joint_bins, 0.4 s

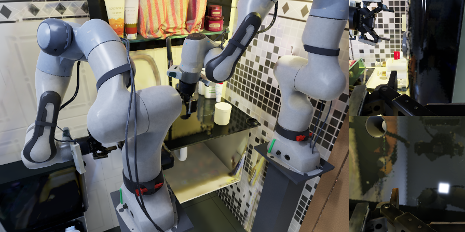R joints 90 -6 -46 -154 -26 158 -24, 314 12 296, 18 4 -98, -98 -3 -18, 88. L joints 12 54 26 -120 -64 67 90, 346 315 216, -1 -100 0, -3 0 -100, 88. Camera -545 455 836, 78 -37 -51, -42 -91 0

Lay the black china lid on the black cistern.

130 129 126 128 127 128 129 255 125 126 124 123 124 132 128 255
